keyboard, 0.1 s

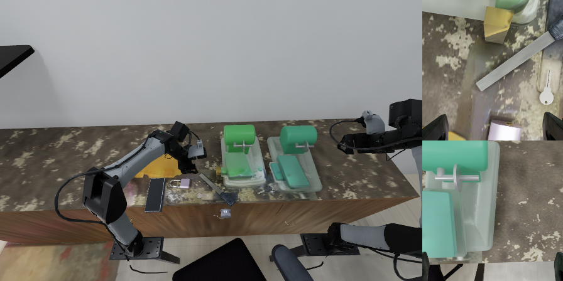R 515 521 374, 2 87 50, 100 -3 1, 98. L -94 688 400, 45 89 5, 18 -3 -98, 72. Camera 838, -2 79 62, 100 3 0

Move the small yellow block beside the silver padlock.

L> d5 f5 e1 x1
